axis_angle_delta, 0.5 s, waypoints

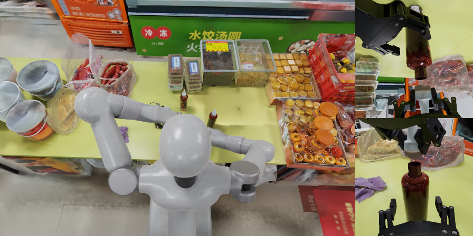R 430 136 113, 45 89 -9, 89 -46 0, 69. L 445 165 210, 60 30 -74, -44 90 1, 27. Camera -186 31 1258, 48 1 -88, 3 -100 1

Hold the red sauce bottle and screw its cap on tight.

right position: 0.7 1.1 0.0; rotation: -0.51 0.79 -0.34 0.1; gripper: 7.1
left position: -0.1 -0.2 -1.2; rotation: -0.90 0.25 0.35 0.7; gripper: 0.9
